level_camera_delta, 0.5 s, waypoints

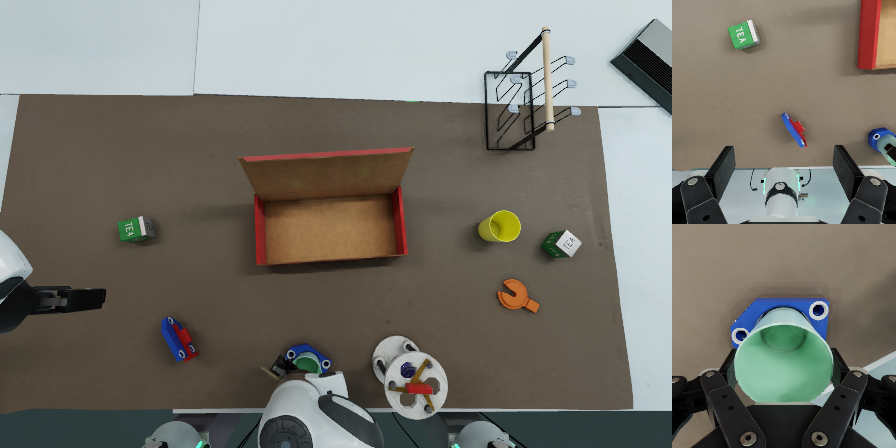R -50 809 -221, 1 100 -1, 83 -1 -56, 77. L -381 528 -32, 0 100 0, 100 0 -2, 86. Camera 882, 2 99 15, 100 -2 0

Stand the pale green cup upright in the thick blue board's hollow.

R499504499500500501460 L500500501500500500499
